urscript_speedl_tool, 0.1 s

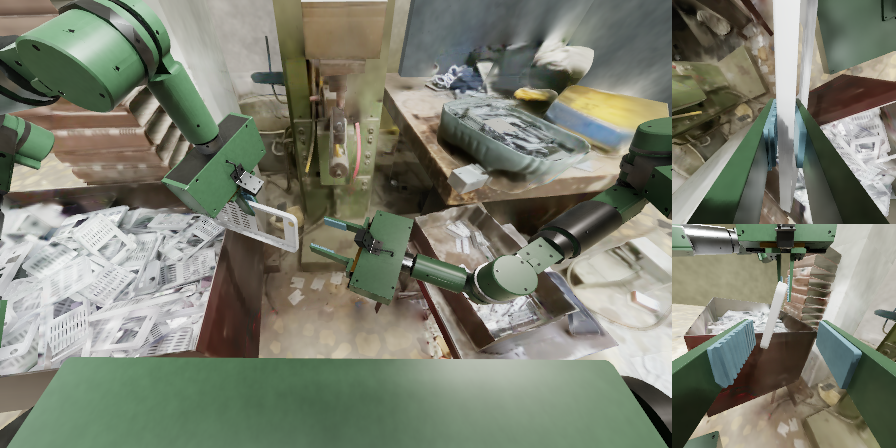R -24 352 265, -93 0 38, 37 -17 91, 57. L -171 326 317, 5 99 15, -38 16 -91, 11. Base. Head 0 50. Camera 1259, 0 77 64, 100 0 0

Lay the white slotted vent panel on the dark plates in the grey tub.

speedl(in_tool([0.002, 0.015, 0.045, -0.04, 0.02, -0.02]), a=5) # right
rq_move(90) # right
speedl(in_tool([-0.016, -0.008, -0.013, 0.02, -0.02, -0.03]), a=5) # left
rq_move(255) # left
set_base([0.000, 0.000, 0.00])
set_head([0.00, 0.00])
